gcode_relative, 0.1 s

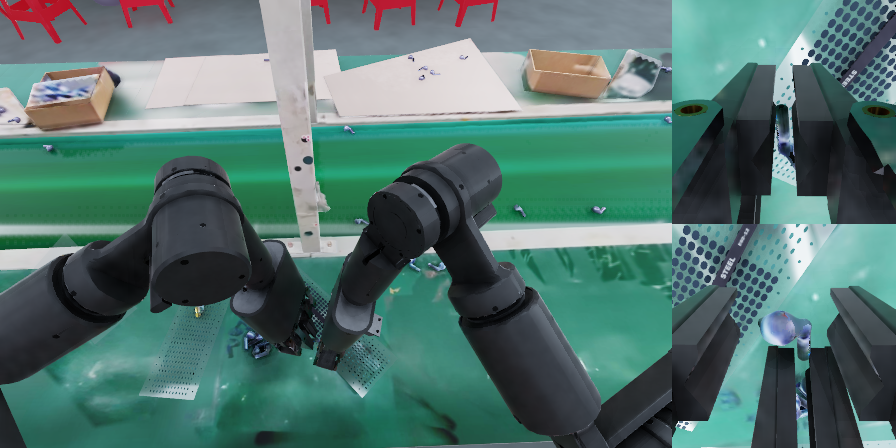R 469 -27 78, 4 19 -98, -98 21 0, 38. L 469 8 79, -4 -19 -98, 97 -23 0, 7. Base. Camera 308 -45 613, 58 1 -81, 1 -100 -1

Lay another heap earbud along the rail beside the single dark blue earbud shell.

T1 G91 G1 X0.0 Y0.0 Z0.0 A0.0 B0.0 C0.0 S34.4
T2 G91 G1 X0.0 Y0.0 Z0.0 A0.0 B0.0 C0.0 S1.0
